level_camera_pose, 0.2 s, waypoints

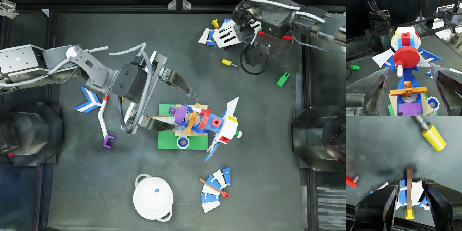R 166 664 302, -2 100 4, -90 0 -44, 28. L 20 415 44, 89 27 -38, -40 3 -92, 56. Camera 694, -2 100 9, 100 2 0
R541666326498600504410500456028 L505604261589527462460503408056

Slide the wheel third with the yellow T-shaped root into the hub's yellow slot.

R542669325499600503410501456027
